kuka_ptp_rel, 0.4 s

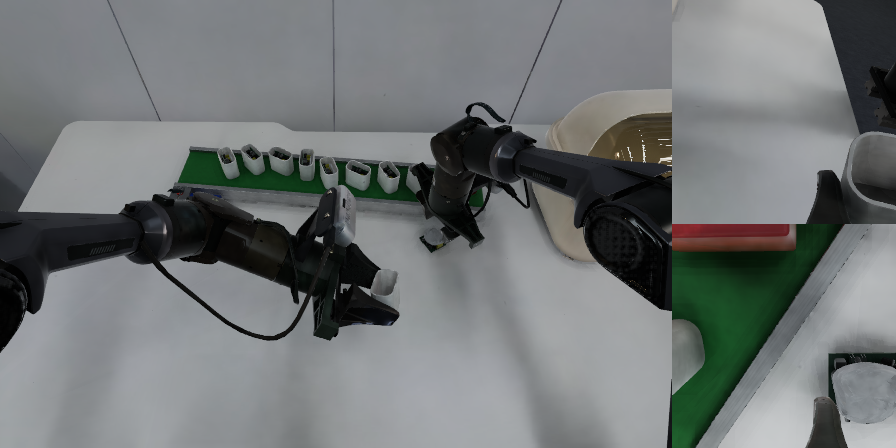R joints 24 127 -93 -13 55 94, 424 -154 59, 13 -8 -99, -88 -47 -8, 48. L joints -28 103 -51 -84 62 112, 213 -26 206, -19 -90 -39, -94 5 34, 48. Camera -13 33 677, 58 0 -82, -1 -100 0

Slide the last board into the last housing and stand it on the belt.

R: PTP_REL {A1 -0.59, A2 1.00, A3 -0.52, A4 0.87, A5 -0.46, A6 -1.25}
R: GRIP(54.0)
L: PTP_REL {A1 -0.07, A2 -0.18, A3 0.08, A4 0.00, A5 -0.04, A6 -0.11}
L: GRIP(3.1)
